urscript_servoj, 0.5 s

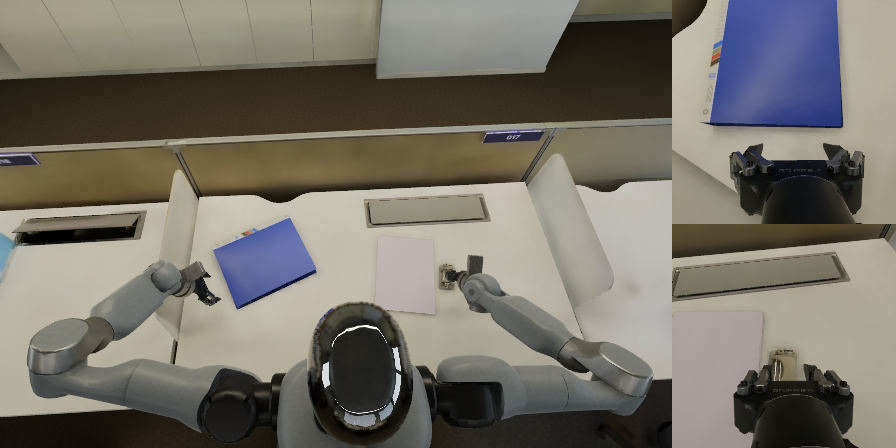R joints -53 11 -16 112 100 -20 39, 453 -408 75, 57 -8 -82, -15 -99 0, 44. L joints 126 13 -49 -94 -44 14 30, 438 428 65, 30 -23 -93, -88 -45 -17, 89. Camera -108 33 1344, 52 -2 -85, -5 -100 0
servoj([-0.9212, 0.1973, -0.2841, 1.9568, 1.7370, -0.3469, 0.6732]) # right
rq_move(146) # right
servoj([2.1961, 0.2255, -0.8598, -1.6339, -0.7680, 0.2412, 0.5176]) # left
rq_move(33) # left

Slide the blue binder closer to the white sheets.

rq_move(145) # right
servoj([2.2782, 0.2879, -0.8780, -1.5843, -0.8077, 0.1865, 0.4944]) # left
rq_move(34) # left
